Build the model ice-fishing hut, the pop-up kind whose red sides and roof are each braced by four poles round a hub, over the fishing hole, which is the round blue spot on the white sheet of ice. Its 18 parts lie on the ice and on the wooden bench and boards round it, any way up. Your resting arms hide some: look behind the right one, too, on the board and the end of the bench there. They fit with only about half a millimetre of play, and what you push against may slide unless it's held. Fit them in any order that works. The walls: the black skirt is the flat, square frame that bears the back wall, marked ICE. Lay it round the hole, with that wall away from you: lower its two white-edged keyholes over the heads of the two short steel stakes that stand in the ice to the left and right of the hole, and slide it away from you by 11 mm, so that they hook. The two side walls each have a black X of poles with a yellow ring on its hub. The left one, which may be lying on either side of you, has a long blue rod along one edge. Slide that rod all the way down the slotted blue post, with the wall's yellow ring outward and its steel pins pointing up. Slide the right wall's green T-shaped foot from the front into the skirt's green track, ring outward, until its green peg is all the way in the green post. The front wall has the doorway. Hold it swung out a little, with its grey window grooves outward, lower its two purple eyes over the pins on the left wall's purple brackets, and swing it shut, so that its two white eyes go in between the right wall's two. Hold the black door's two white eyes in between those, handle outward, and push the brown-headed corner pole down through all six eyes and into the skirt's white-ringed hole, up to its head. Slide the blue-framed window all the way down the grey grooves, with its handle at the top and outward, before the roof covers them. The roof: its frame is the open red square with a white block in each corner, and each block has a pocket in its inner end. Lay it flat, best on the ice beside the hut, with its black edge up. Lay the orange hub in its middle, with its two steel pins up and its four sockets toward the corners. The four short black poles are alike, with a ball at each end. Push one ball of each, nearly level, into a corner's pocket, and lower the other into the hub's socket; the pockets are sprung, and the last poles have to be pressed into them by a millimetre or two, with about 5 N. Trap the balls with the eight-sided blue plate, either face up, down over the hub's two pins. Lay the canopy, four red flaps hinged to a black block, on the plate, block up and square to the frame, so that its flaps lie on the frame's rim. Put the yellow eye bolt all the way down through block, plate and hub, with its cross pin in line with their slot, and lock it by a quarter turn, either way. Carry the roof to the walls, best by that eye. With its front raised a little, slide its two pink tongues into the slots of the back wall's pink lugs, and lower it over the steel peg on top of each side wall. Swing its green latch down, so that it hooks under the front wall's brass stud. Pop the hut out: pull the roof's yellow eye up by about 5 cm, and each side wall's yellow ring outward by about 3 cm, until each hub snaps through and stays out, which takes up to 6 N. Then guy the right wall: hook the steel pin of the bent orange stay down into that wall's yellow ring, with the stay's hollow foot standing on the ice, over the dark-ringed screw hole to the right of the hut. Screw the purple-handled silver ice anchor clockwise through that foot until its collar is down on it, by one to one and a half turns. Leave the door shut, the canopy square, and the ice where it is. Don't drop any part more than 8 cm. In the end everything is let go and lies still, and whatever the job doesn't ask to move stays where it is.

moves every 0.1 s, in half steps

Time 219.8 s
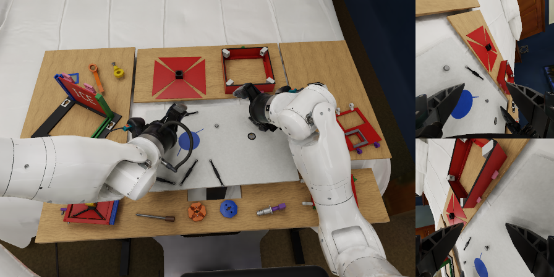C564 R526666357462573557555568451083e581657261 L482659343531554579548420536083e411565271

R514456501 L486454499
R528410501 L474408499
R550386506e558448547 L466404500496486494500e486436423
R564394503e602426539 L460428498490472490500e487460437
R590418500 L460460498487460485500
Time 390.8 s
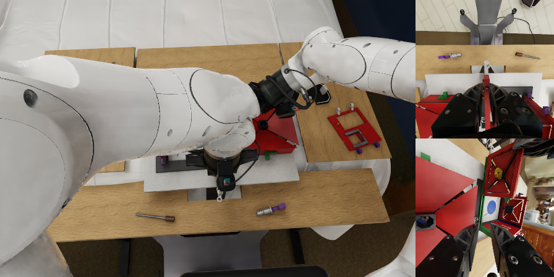C564 R521654343434573483429432483021e585564290 L508652301501600496400501492010e466533264

L497502512
L497502512
L498502508
hold
hold
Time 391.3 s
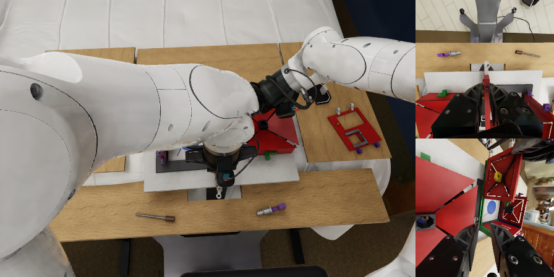C564 R521654343434573483429432483021e585564290 L508652303501600496400501492010e466533266

hold
L499502512
L499502524
L496502534
L496500538
L496500544
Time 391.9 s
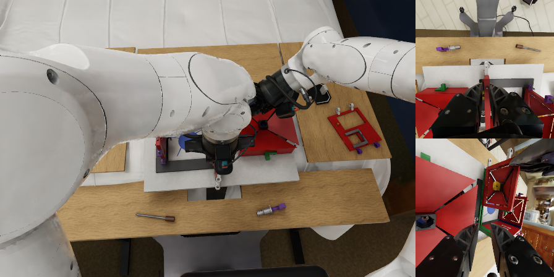C564 R521654343434573483429432483021e585564290 L507652309501600495400501492010e466536269

L498500546
L498500548
L496500546
L497500530
L499500526
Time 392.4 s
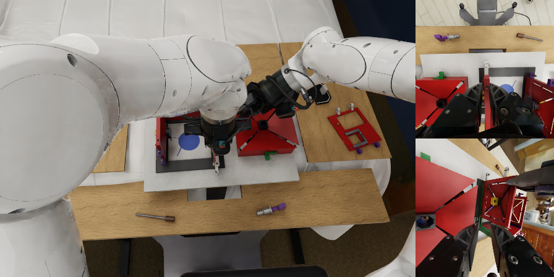C564 R521654343434573483429432483021e585564290 L507652319501600495400501492010e467539274

L499500526
L499500526
L499500520
L499500516
L497500516
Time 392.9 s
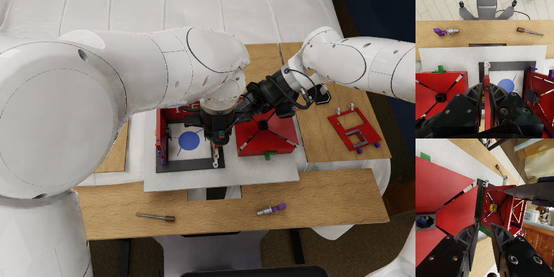C564 R521654343434573483429432483021e585564290 L506653324501600495400501492010e467542276

L497500514
L500500510
L500500510
L499500512
L500500510
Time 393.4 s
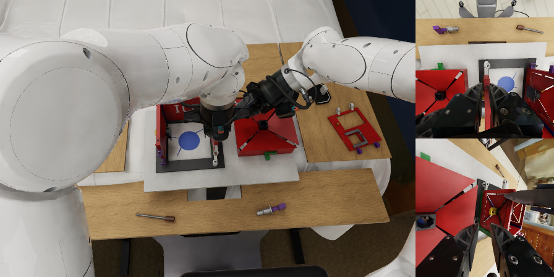C564 R521654343434573483429432483021e585564290 L506653326501600495400500493010e467543277

L500500508
L500500508
L500500508
L498500508
L498500508
L500500508
L500500508
L498500508
L498500508
L500500508
L500500508
L498500508
L498500508
L500500504
L500500502
L500500502504498500514
L500500502502500500511
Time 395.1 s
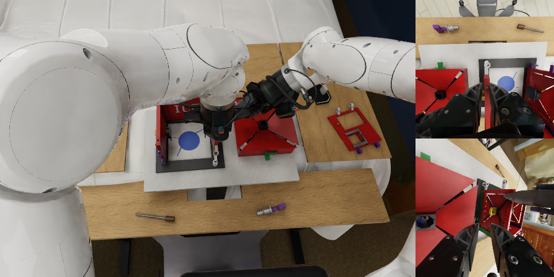C564 R521654343434573483429432483021e585563290 L506653326501600496400501492015e467542277

L498500500500500500508
hold
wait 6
R546492498494518492510 L500478502
R590482496489538481510 L500454502
R616478498487546475514 L493424520508504490500
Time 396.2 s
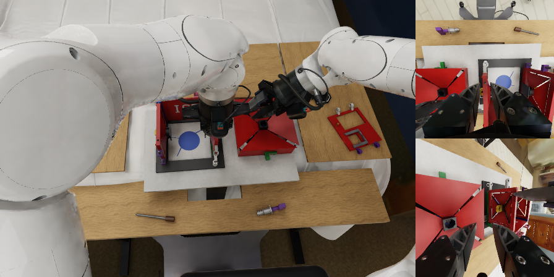C564 R532652343438578491422438500032e586557285 L505646327502600496400501493020e464541274

R616480496487544473510e478428455 L486406533517506481500
R616488494487544473515e464438462 L470406549526508467500
R618492494487546471510 L461412558532512459500e356496463
R618496494487546473514 L453416560534512458505e345518467
R616500494487544473510 L463416560534512454505
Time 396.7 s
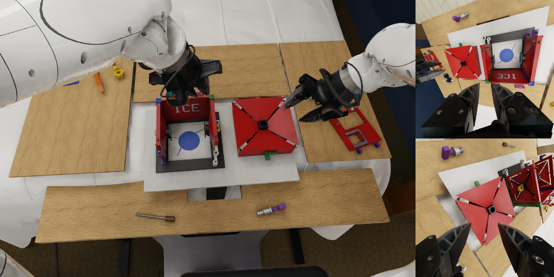C564 R561650342456590503418458540055e578544278 L496623342534592521406534506022e435539265

R619504492485544473515 L461414560534512456506
R617506492485546473510 L457414560534512456500
R618510494487546473515e473504511 L457412562534512456500
R617514492485544471510e489510514 L455412564534512456500
R612516493487544475507 L474448539519506475500
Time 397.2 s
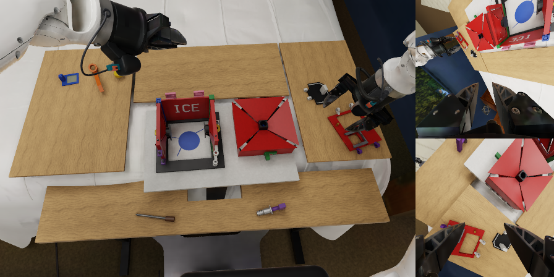C564 R590652341479598505436483575077e570544280 L486602357567563539426561530026e411553259

R612520495487544475500 L489484514504500492500
R617526492485544473500 L506496500
R613530491485544473500e541530520 L502498500
R584550492489532481500e559530513
R546568498496522494500
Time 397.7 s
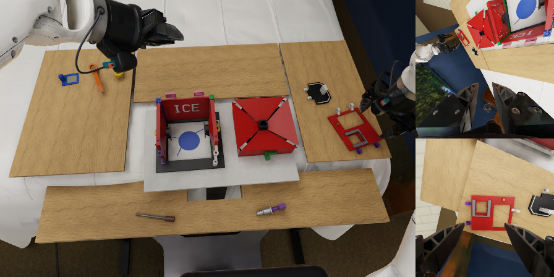C564 R616660339500600499465501594078e574551286 L485601358569561539427562531026e410554260

R520548497496510496500
R504518496 Le506490498
Le506490498
hold
hold
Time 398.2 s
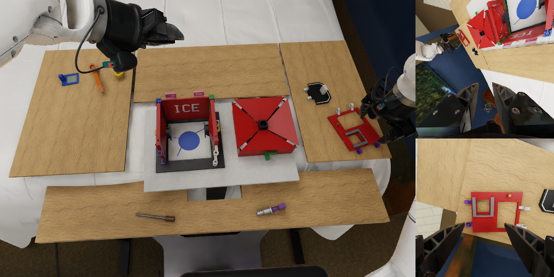C564 R617664339501600497467503594078e575555288 L485601357569561539428562531026e411553259

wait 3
R500520500
R500534500
R500532496
R502524496e518510501
R502522498e520508499
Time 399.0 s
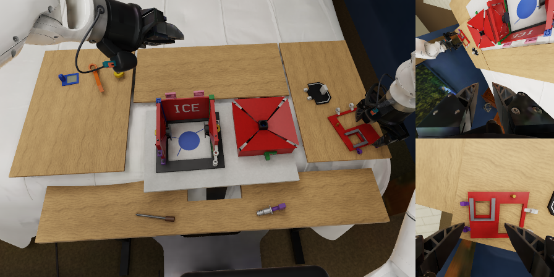C564 R617671339502600497467503594078e577558289 L485601358569561539428562531026e411553259

R500520498
R500516500
R502512498
R502512498
R502512498
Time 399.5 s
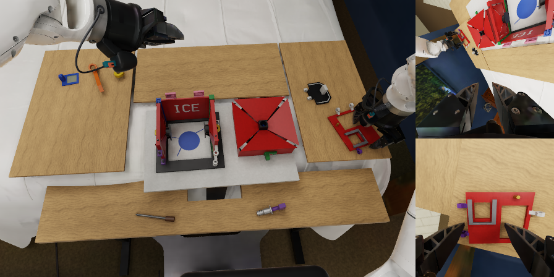C564 R617674339501600497467503594078e578559290 L485601358569561539428562531026e411553259

R500514498
R502512498
R502506498500500500460
R502502500500500500460
R502500500500500500460
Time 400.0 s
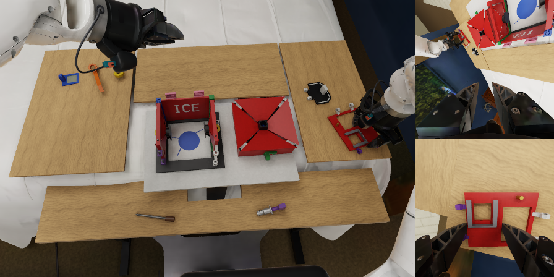C564 R617676339501600497467503594065e578560290 L485601358569561539428562531026e411553260

R502500500500500500460
R502500498500500500460
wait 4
R500476498 L516516511
R500450498 L533530520
R482436509504500504490 L525524511
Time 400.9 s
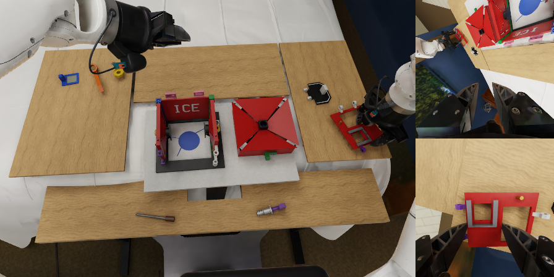C564 R617670338501600497467503594065e578557288 L489604360569561539427562531026e413553262

R461438512506500508490 L508506502
R461452510504500508490e505466472
R449466514506500510490e509472474
R435472517507502514490
R427472517507502516490
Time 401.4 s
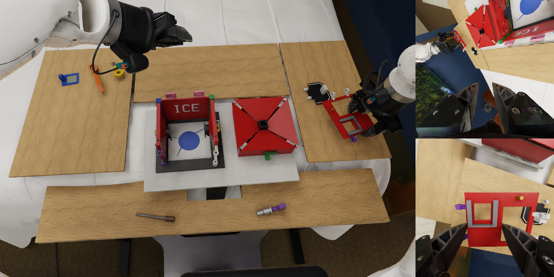C564 R604660341491600501468496595065e578549283 L489605360569561539428562531026e413553263

R457482512504500508490
R457484510504500508490
R441478513505500512490
R429472517507500514490e507480478
R457482510506500510490e509488484
